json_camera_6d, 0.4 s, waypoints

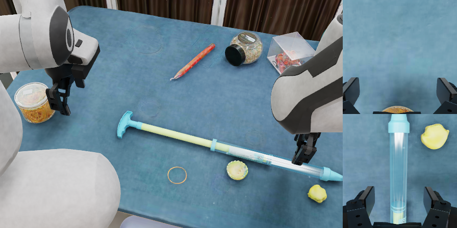R 279 74 758, 0 64 77, -31 73 -61, 55. L -242 -38 858, 1 62 79, -23 77 -60, 85. Camera 722, 0 -64 -77
{"right": {"position": [0.279, 0.074, 0.758], "rotation": [0.952, 0.232, -0.199, -0.305, 0.730, -0.612], "gripper": 0.055}, "left": {"position": [-0.242, -0.038, 0.858], "rotation": [0.974, 0.173, -0.149, -0.228, 0.767, -0.600], "gripper": 0.085}}

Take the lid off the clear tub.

{"right": {"position": [0.281, 0.073, 0.753], "rotation": [0.952, 0.231, -0.199, -0.305, 0.734, -0.608], "gripper": 0.055}, "left": {"position": [-0.344, -0.064, 0.864], "rotation": [0.983, 0.135, -0.123, -0.182, 0.759, -0.625], "gripper": 0.085}}
